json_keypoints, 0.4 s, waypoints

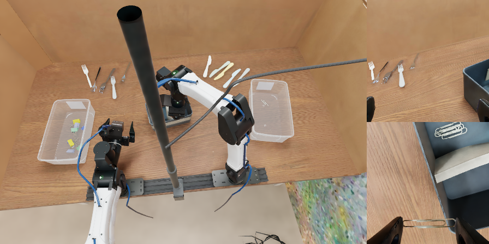R 271 -21 168, 0 7 -100, 99 -14 -1, 49. L 242 219 182, 98 -14 -12, -17 -97 -19, 93. Camera -188 -23 965, 46 -2 -89, -9 -100 -2
{"right": {"points": [271.0, -29.1, 287.4, 237.2, -16.3, 168.0, 305.1, -26.1, 167.4]}, "left": {"points": [124.2, 235.8, 195.8, 232.8, 164.0, 170.6, 251.4, 273.1, 192.5]}}

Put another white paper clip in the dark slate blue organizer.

{"right": {"points": [326.4, 55.8, 263.2, 293.5, 53.9, 143.6, 356.3, 63.4, 143.0]}, "left": {"points": [124.2, 235.9, 195.7, 232.8, 164.1, 170.6, 251.4, 273.1, 192.6]}}
